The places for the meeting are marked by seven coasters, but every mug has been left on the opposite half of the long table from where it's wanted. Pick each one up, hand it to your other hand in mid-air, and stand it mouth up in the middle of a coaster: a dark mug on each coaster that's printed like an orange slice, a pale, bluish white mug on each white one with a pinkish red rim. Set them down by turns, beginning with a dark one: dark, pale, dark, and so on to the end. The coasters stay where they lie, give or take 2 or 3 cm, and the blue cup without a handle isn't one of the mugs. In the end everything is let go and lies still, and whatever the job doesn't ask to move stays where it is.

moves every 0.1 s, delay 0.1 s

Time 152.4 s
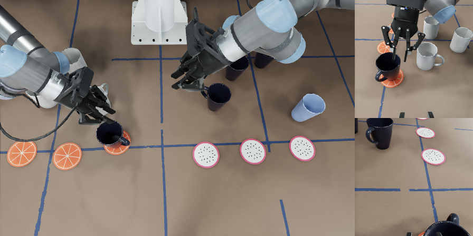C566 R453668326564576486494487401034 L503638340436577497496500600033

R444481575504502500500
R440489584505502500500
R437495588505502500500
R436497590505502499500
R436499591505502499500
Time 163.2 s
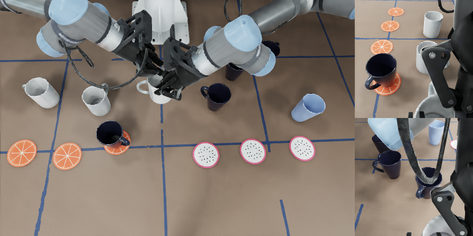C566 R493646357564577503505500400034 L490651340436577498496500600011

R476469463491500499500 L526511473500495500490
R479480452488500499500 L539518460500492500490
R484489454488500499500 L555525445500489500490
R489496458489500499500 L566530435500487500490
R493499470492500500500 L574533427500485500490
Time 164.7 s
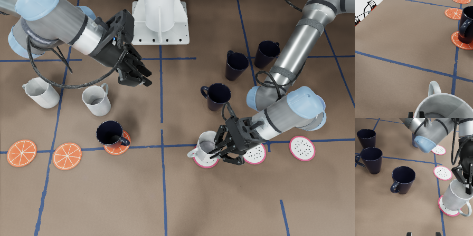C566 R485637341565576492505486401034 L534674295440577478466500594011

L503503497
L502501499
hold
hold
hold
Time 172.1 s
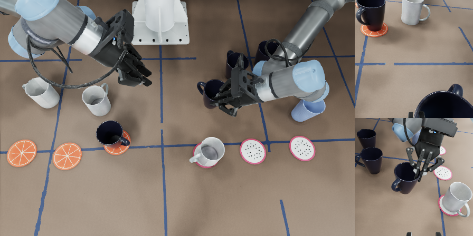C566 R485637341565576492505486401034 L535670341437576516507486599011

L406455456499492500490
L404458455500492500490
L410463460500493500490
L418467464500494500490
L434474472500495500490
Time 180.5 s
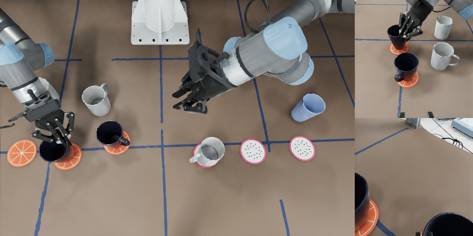C566 R418679304532576443423486438011 L504638324436577497496500600033

R500502500500500500523
R499493501500500500519
R498485502
R497468505
R494454507
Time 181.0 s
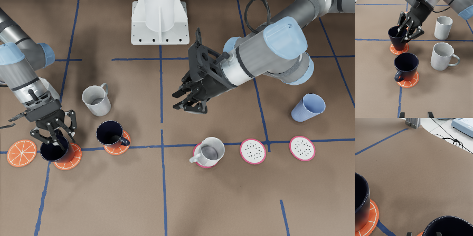C566 R419679304532576443423486438034 L504638324436577497496500600033

R485450519501495500500
R477451532502490499500
R463462552503482499500
R452472569504476498500
R443482583505471497500
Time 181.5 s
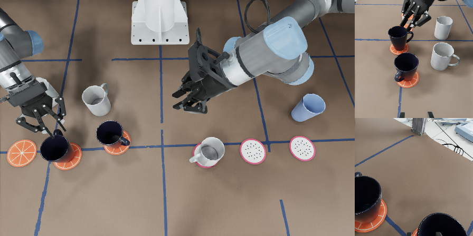C566 R414666311537576447427488432034 L504638324436576497496500600033

R438490591505468497500
R435495595505466497500
R434498598505465497500
R434502597505465497500
R434506597505466497500
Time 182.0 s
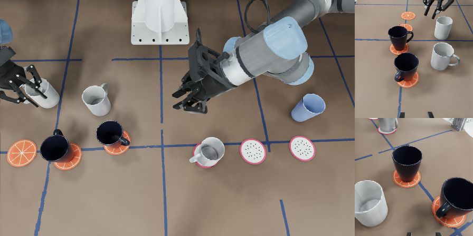C566 R396663338553577466453494412034 L504638324436576497496500600033

R440513586505470497500
R446518577504473497500
R459521557503480498500
R470523540502486499500
R481518524502492500500
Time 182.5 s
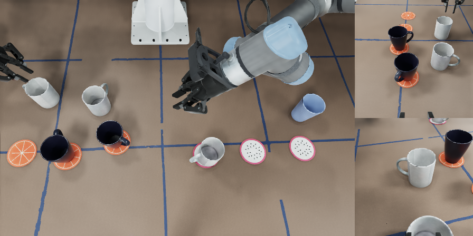C566 R380667362563577487481499402034 L504638324436576497496500600033

R489513514501495500500
R494507508
R497504504
R498502503
R499501502
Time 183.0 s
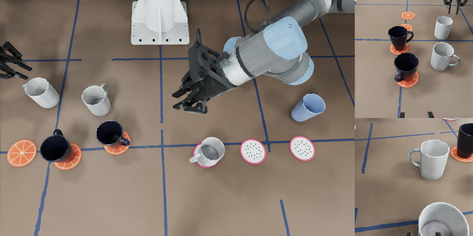C566 R377671367564577492487500401034 L504638324436576497496500600033

hold
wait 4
R505506499
R511512498
R518521497
R524528496
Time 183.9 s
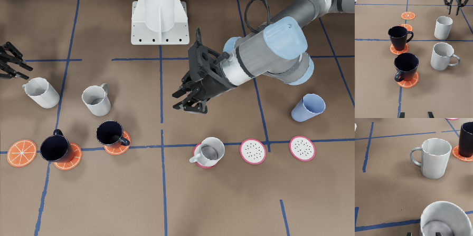C566 R377672367564577492487500401034 L504638324436576497496500600033

R524529496
R523528496
R520523497
R516519497
R511512498500500500466
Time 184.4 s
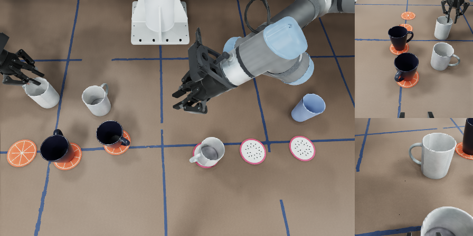C566 R383680366564577492487500401034 L504638324436576497496500600033

R507506499500500500466
R504502499500500500466
R502499499
R501499499500501500476
R501499499500501500490
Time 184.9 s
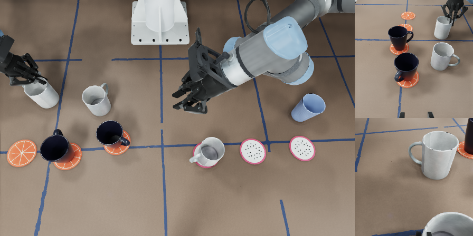C566 R385682366564577492488500401011 L504638324436576497496500600033

R501499499500500500490
R501499499500500500490
hold
R501492499
R501485499
R500467499
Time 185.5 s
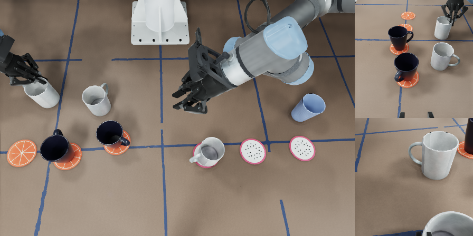C566 R386682366564577492487500401010 L504638324436576497496500600033

R500452499
R510438497
R520429495
R544433490500498500490
R564440486
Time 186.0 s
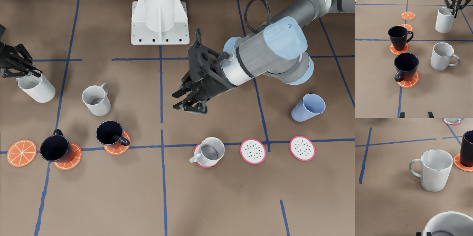C566 R388667365564577492487500401010 L504638324436576497496500600033

R584456482500496500490
R598469479500495500490
R606480477500495500490
R611488477500495500490
R614491476500495499490
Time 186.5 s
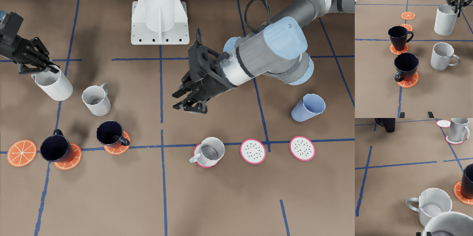C566 R412655360564577495491501400010 L504638324436576497496500600033

R615493476500495499490
R615495476500495499490
R615496476500495500490
R615496476500495500490
R616496476499494500491
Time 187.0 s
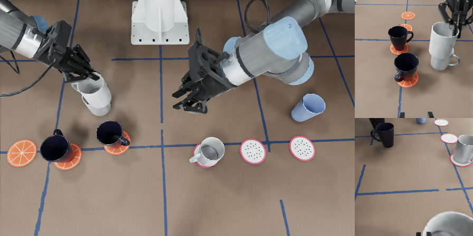C566 R446653352564577498496501400010 L504638324436576497496500600033

R614496476499494500490
R613496477500495500491
R603496479500495500491
R593496481500496500491
R573497486500497500491
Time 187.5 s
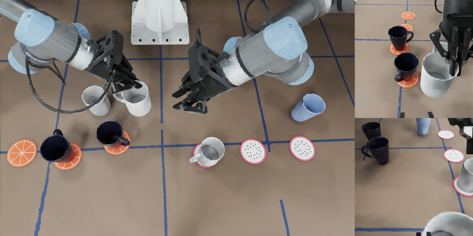C566 R480652345564577502502500400010 L504638324436576497496500600033

R557497489
R537498493
R523499496
R513500498
R507500499
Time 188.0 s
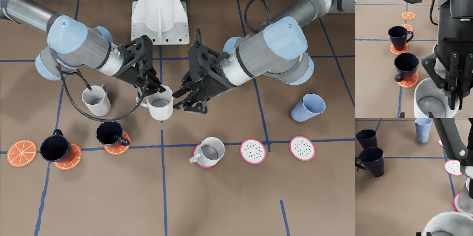C566 R495651341564577503504500400010 L504638324436576497496500600033

R503500500
hold
hold
hold
R498500500
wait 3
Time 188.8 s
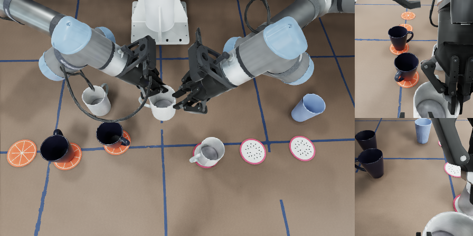C566 R497651341564577503504500400010 L504638324436576497496500600033

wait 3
L495505500
L491510500
L482520500
L474527499
L471530499
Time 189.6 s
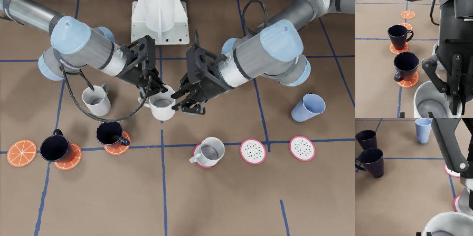C566 R497651341564577503504500400010 L502640324436577497496500600033

L471530499
L474526500
L477522500
L482517500
L485514500
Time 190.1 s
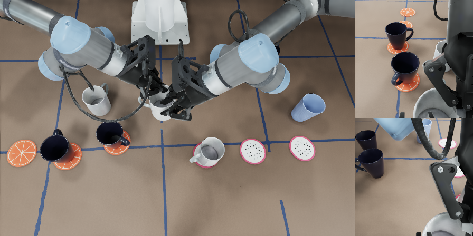C566 R497651341564577503504500400010 L494649324436577497496500600033

L489509500500500500466
L493505500500501500466
L496502500500501500466
L497500500
L498499500500500500480
